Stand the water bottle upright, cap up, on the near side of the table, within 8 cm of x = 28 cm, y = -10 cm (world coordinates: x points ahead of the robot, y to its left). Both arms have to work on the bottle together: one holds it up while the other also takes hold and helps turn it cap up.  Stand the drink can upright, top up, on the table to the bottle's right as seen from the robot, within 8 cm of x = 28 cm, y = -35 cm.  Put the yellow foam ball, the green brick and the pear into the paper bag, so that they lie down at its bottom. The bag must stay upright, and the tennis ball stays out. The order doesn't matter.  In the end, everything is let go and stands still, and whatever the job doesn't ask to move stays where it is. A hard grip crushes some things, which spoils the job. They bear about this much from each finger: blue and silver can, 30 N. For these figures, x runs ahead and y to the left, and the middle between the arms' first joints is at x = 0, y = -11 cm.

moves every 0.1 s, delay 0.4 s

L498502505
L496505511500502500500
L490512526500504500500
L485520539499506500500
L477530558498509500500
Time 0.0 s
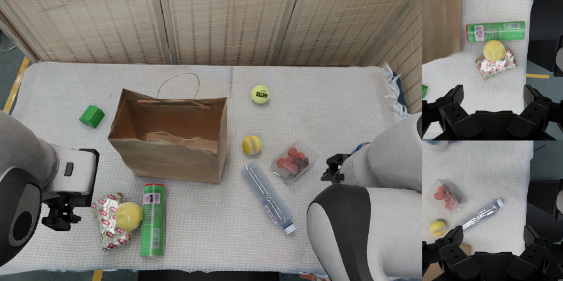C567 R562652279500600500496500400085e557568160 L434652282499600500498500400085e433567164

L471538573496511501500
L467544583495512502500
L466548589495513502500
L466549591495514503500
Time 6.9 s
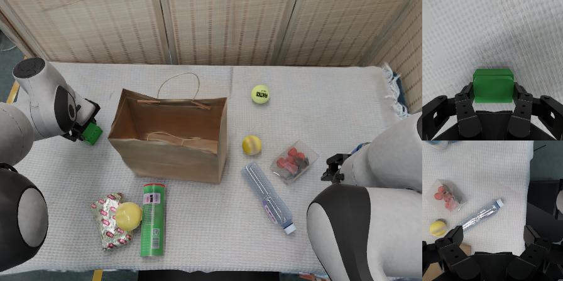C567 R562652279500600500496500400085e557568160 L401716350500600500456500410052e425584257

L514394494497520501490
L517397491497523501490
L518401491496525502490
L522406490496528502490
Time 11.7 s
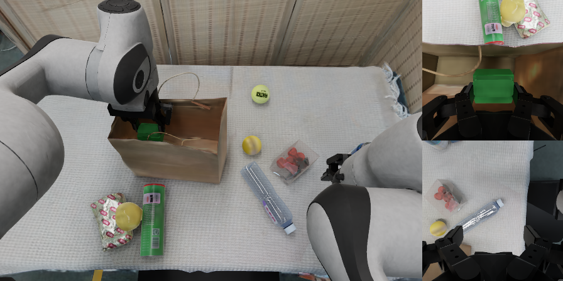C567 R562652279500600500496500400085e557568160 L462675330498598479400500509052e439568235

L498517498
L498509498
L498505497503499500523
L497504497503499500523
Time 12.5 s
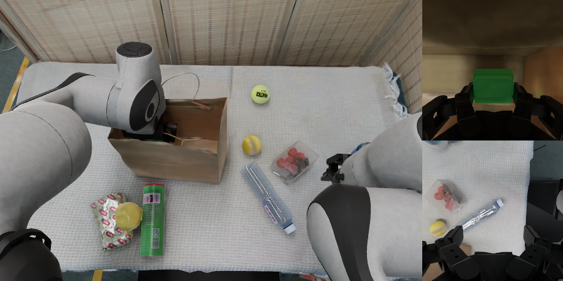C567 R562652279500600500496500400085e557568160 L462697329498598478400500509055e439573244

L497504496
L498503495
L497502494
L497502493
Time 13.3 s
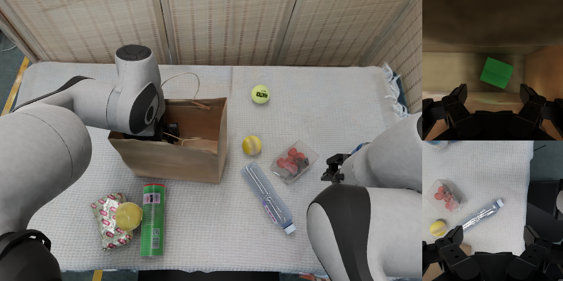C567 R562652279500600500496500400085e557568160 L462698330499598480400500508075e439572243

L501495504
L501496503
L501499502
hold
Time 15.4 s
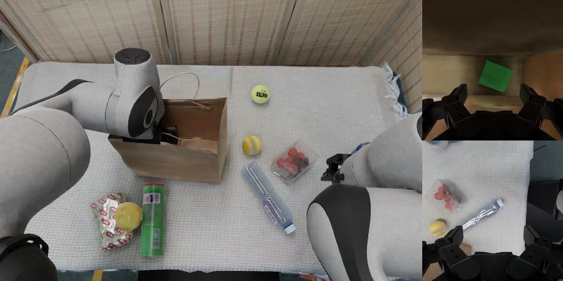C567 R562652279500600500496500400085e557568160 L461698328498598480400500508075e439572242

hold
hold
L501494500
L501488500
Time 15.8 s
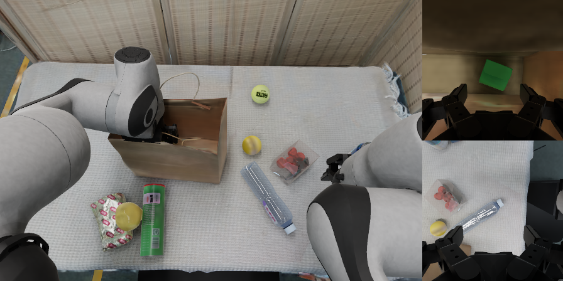C567 R562652279500600500496500400085e557568160 L461698329498598480400500508075e439572243

L503471500
L505456500
L507433499
L509416498
L510403497
L511399496
L513401495
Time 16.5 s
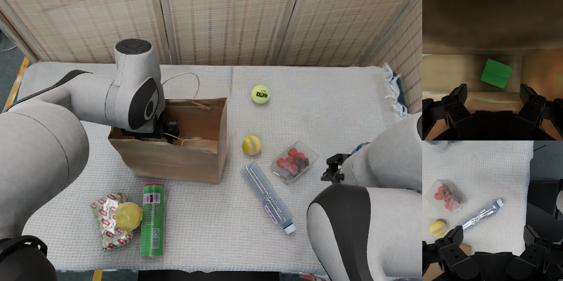C567 R562652279500600500496500400085e557568160 L462692330498598479400500509075e439571241

L515406495501499497500
L514420491501497497510
L514433488500495497510
L508456474501488497509
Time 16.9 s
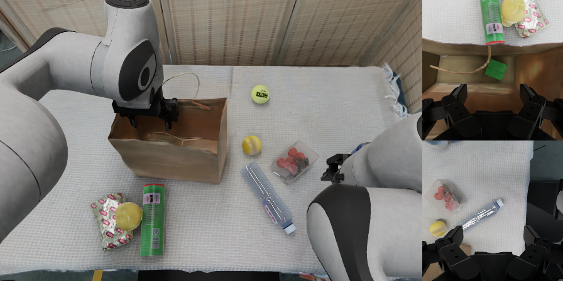C567 R562652279500600500496500400085e557568160 L464665331496598479400497509075e439567233

L504472462501482497500
L496495444503474497500
L488512430504468498500
L480531422505463498500
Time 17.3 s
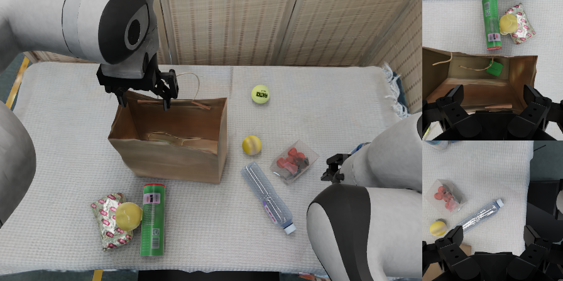C567 R562652279500600500496500400085e557568160 L465640330494598481400496506085e439564226

L475544419507461498500
L473554422508460498500
L473560426508459499500
L474564434509458499500
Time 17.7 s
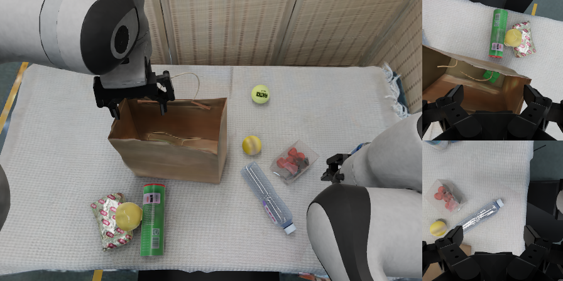C567 R562652279500600500496500400085e557568160 L463637320496598481402492480085e438561216

L476566441509458499500
L478568449509458499500
L479568455509458499500
L482569462509459500500
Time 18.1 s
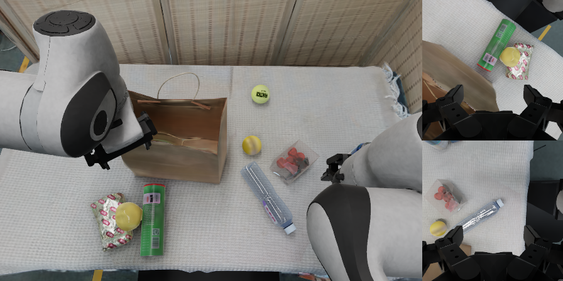C567 R562652279500600500496500400085e557568160 L455652302498599485419490443085e437560196

L483569468509459500500
L487564475508464500500
L490559480507469500500
L495547487505479499500
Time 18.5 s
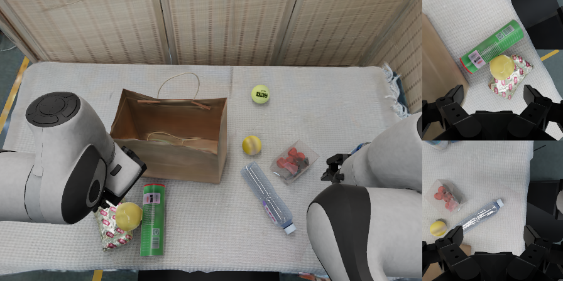C567 R562652279500600500496500400085e557568160 L447672289500600491450492414085e438561186

L499537492503486498500
L501524495501491497500
L502514497501494497500
L502508497502496497500
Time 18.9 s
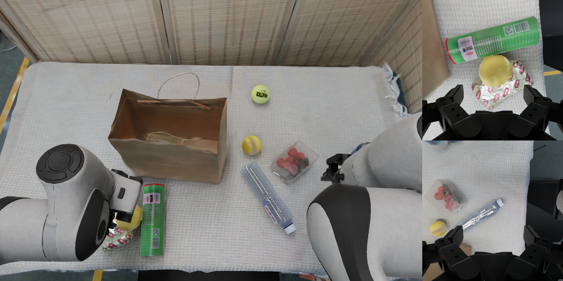C567 R562652279500600500496500400085e557568160 L442690283498600498482498402085e441561187

L502504498502497497500
L502503498502497497500
L502503497502497498500
L501503497502498498500
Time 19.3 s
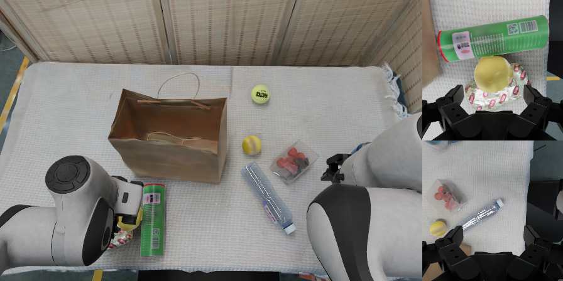C567 R562652279500600500496500400085e557568160 L442697282498600498489498401085e441560192

L500503496
L499502496
L499501497
hold
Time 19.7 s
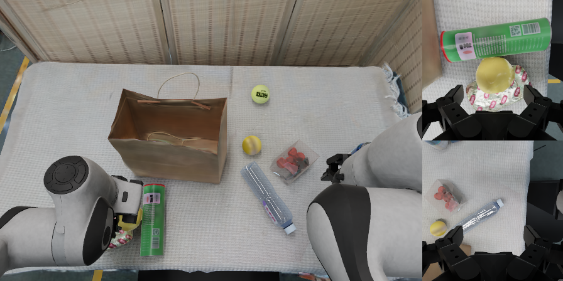C567 R562652279500600500496500400085e557568160 L442697282499600499491499400085e441560193

hold
L500498500
L500498500
L500498500
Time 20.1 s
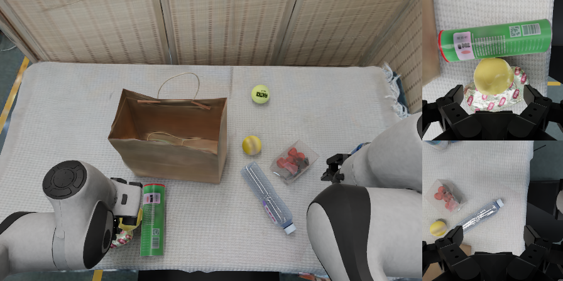C567 R562652279500600500496500400085e557568160 L442698281500600500493500400085e441560193

L500498500
L500498500
L500498500
L500498500
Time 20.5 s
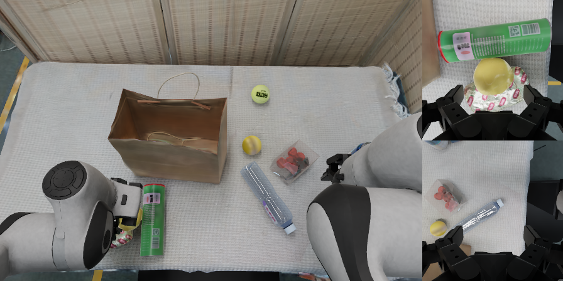C567 R562652279500600500496500400085e557568160 L442698281500600500492500400085e441560193

L500498500
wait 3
L500500498
L500501498
R499503505500501501500 L500506498
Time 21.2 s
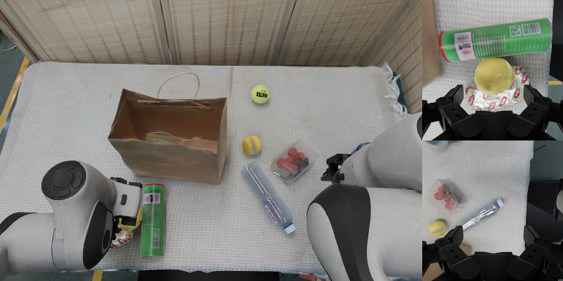C567 R562652279500600500496500400085e557568160 L442698282500600501491501400085e441560192

R497506509499502501500 L500512499
R493515522499506503500 L500525500
R490523535498509504500 L500537501499500500500
R484534552496513506500 L501548502
R480542564494515508500 L503556502497500500500
R477549575493517509500 L503551504497500500500
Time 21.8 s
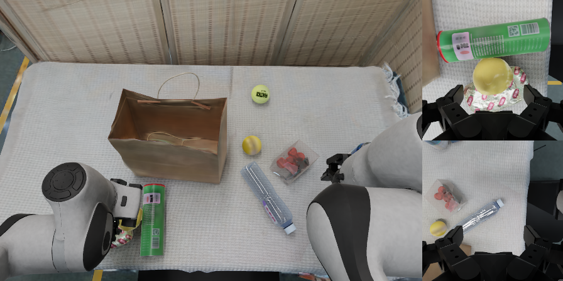C567 R562652279499600500495500400085e557567162 L442698281500600501491501400085e441560193

R475553581492518509500 L504545505497499500500
R475556583492518509500 L504531506497499499500
R474556583492518510500 L505520508
R473557581493518510500 L505512510
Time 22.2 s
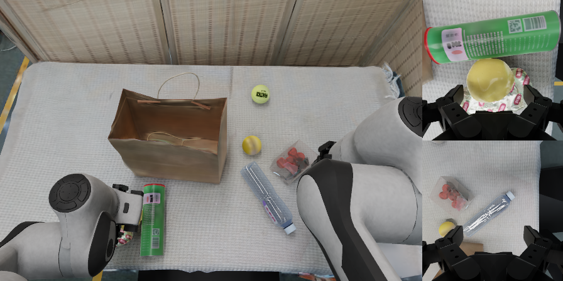C567 R558660291494600500483499401085e558563176 L441708280500600502491502400085e439560202

R473558579494518509500 L505508511
R473560573495517508500 L505507511499499500460
R473562568495516508500 L505508510499499500460
R475558554496513506500 L504508508499499500460
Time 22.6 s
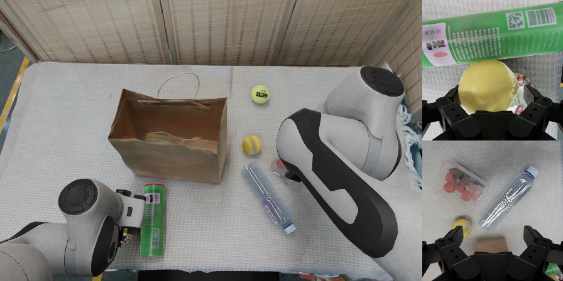C567 R551676312484599495466490406085e558561207 L441715278500600500491500400085e437561214

R477554542497510505500 L504509505498499500460
R482541528499507503500 L504509501498500499460
R486528518500504502500 L504509498498500499460
R490514512500503501500 L504509497498500499460
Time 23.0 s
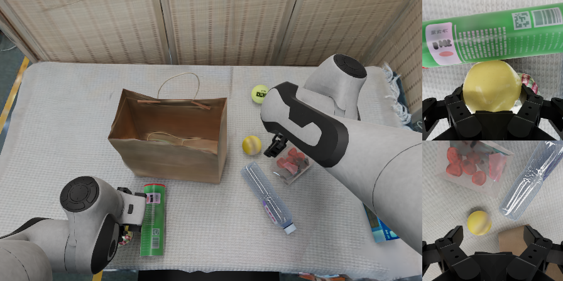C567 R544693330475597494453482414085e558568233 L441715281499600501491501400070e437561215

R493504509501503501500 L504509497
R494499508501503501500 L504509497
R495499507 L504509497
R495500506 L504509497
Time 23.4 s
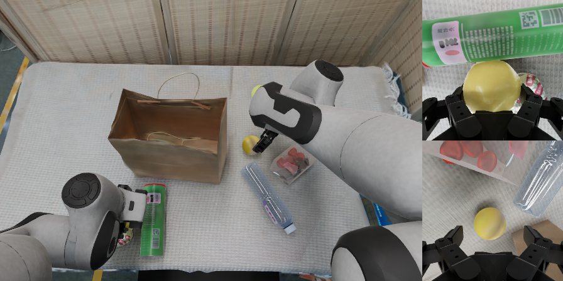C567 R540707337473596492449479417085e557576246 L441715282499600501492501400069e437561216

R495500505 L504509497
R496501504 L504509497
R497501503 L504509497
R499502502 L504509497
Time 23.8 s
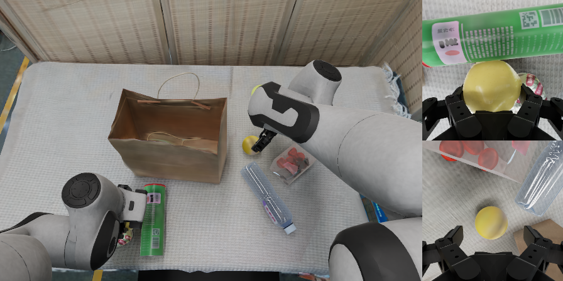C567 R540707338473596493448479417085e557576246 L441715282499600501492501400069e437561216

R500502502 L504509497
R500502501 L504509497
R500502501 L504509497
L504509497
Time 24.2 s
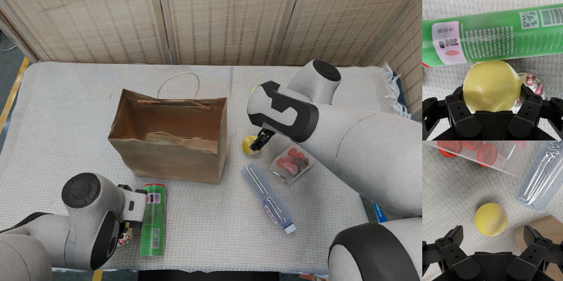C567 R538706338472596494447479418085e557576246 L441715282499600501492501400069e437561216

L504509497
L504509497
L504509497
L504509497
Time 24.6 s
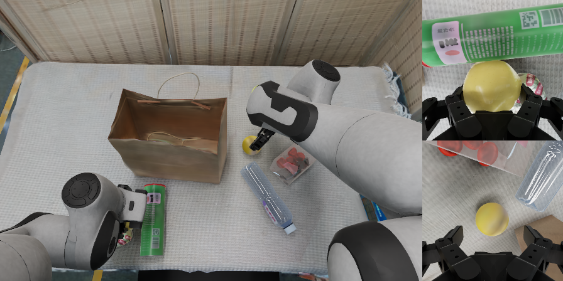C567 R538707339472596494447479418085e557577247 L441715282499600501492501400069e437561216

L502503497
L501497497498501499490
L493481498497506499490
L485465498497511498490
L479438501497519498490
L476416502498525497490
L488399504499530496490
L502392504499533495490
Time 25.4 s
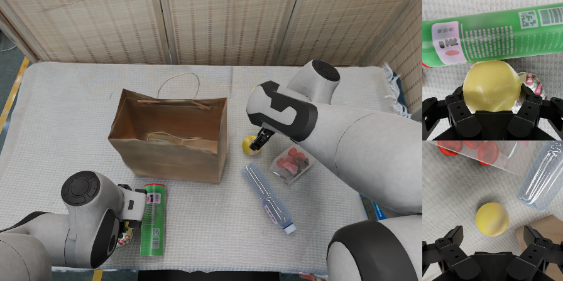C567 R538707339472596494447479418085e557577247 L441714282500600499489499401069e437561214

L521395506499535494490
L533402509498537494490
L543412514497538494490
L549420520495538494490
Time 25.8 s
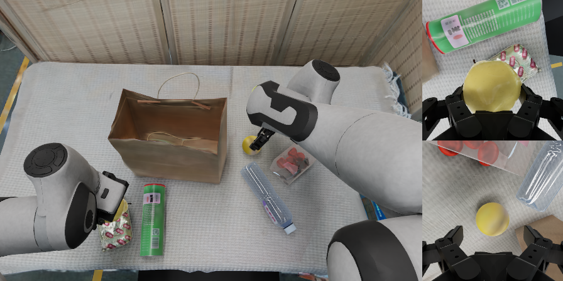C567 R538707339472596494447479418085e557577247 L432694285500600494466494406069e438560197

L554429528494539494490
L557436534493539494490
L561447545492540495490
L564456553491540495490
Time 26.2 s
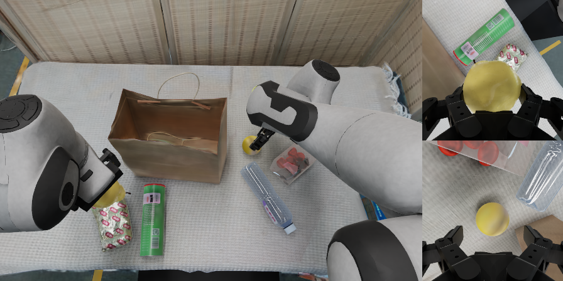C567 R538707339472596494447479418085e557577247 L440663290501600493435495424069e439561182

L563470564491541496490
L561480571491541497490
L551492569491537498490
L542500565491533498490
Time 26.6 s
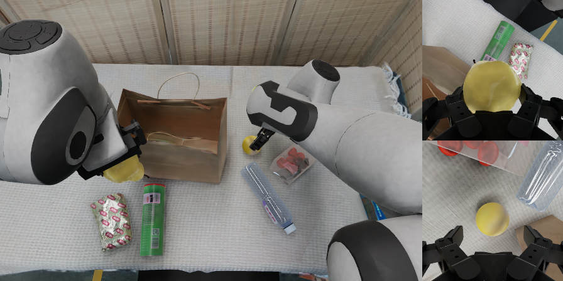C567 R538707339472596494447479418085e557577247 L456642300502600491412497453069e437560189

L528504550493525498490
L518503536495519499490
L509498518496513499490
L505492504498509500490
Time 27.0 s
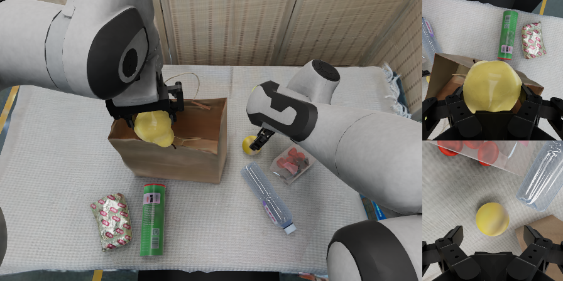C567 R538707339472596494447479418085e557577247 L473636320500599485401498488069e439561214

L503489496498507500490
L503489493499506501490
L503490492499506501490
L503492492499505501490
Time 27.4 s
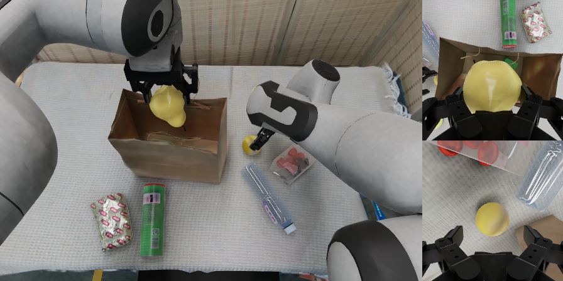C567 R538707339472596494447479418085e557577247 L478640333499598481400500503069e441566231

L502494494499504501490
L500496496
L498497497
L498499498
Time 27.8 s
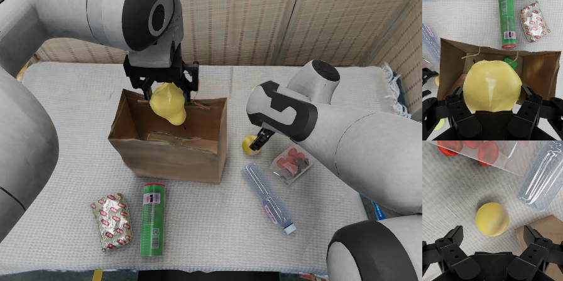C567 R538707339472596494447479418085e557577247 L478638333499598480400500506069e441566232

L497499499
L498499499
hold
hold
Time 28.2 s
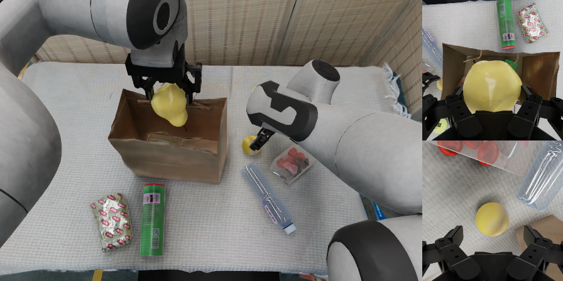C567 R538707339472596494447479418085e557577247 L479637331497598480400499509069e442566232

hold
hold
hold
hold
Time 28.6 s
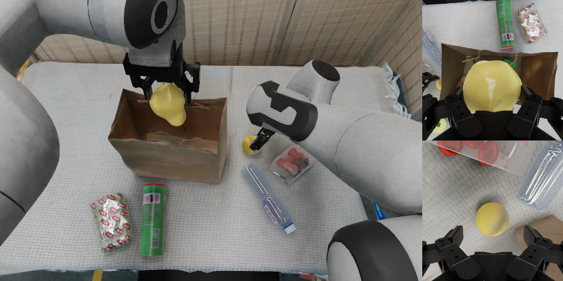C567 R538707339472596494447479418085e557577247 L478637332497598480400499509069e442566232

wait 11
L500505500
L500511500
L500527500
L501540500501500499490
L500560498
L500574496
L499585495
L500590495
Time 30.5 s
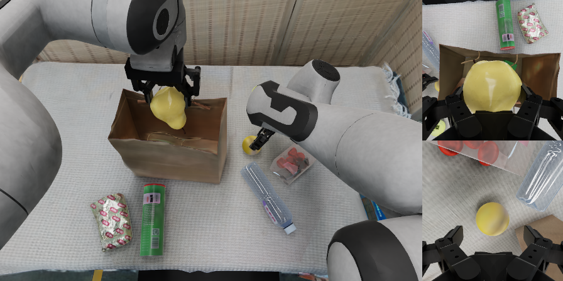C567 R538707339472596494447479418085e557577247 L478641331497598479400499509069e442566231

L500591497
L501590500
L501579502
L502568504
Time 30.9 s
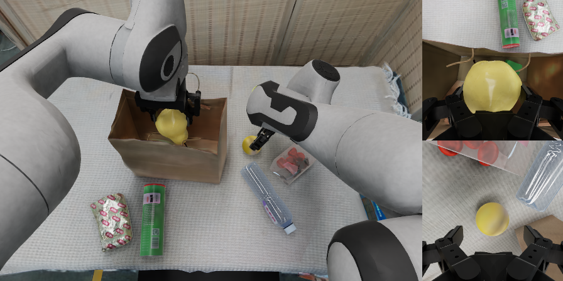C567 R538707339472596494447479418085e557577247 L478661329498598480400499508069e442567232

L502549506
L503534508
L503520509
L503512509
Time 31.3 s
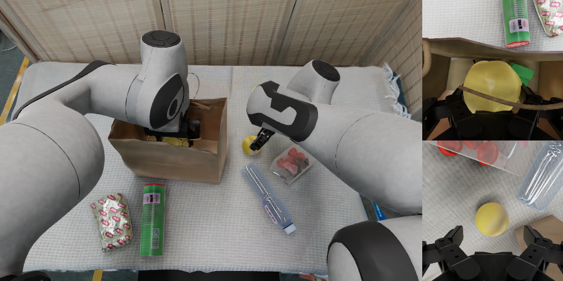C567 R538707339472596494447479418085e557577247 L477687326498598480400500508069e442569238

L503508509501500500516
L503507508501500500516
L503507508501500500516
L503507508501500500511
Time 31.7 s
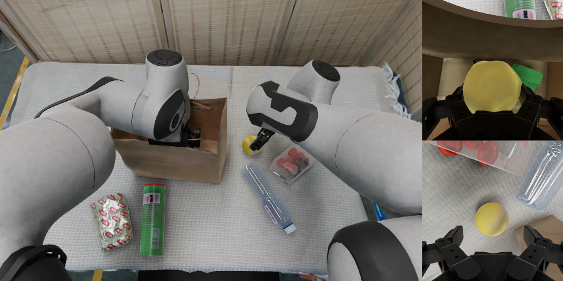C567 R538707339472596494447479418085e557577247 L477697325498598479400500509069e443572242

L503507508
L503507508
L502507507
L502506506
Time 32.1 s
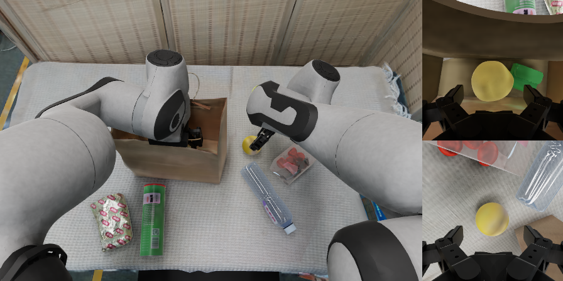C567 R538707339472596494447479418085e557577247 L477697325498598479400500509085e443572243

L502504505
L502501505
L502498505
L501497503
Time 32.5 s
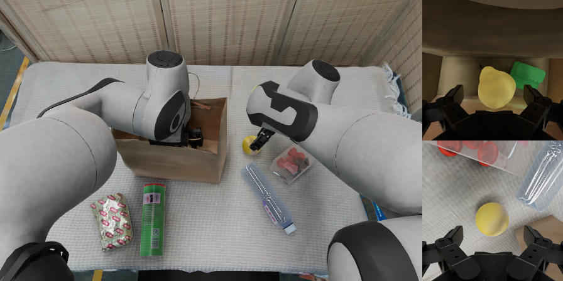C567 R538707339472596494447479418085e557577247 L478698326498598480400500509085e443573243

L500498501
L499499499
L499499498
L499500497
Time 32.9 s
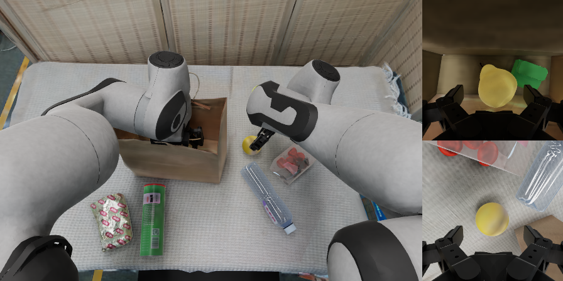C567 R538707339472596494447479418085e557577247 L478699327499598480400500509085e443574245

L500499498
hold
hold
hold
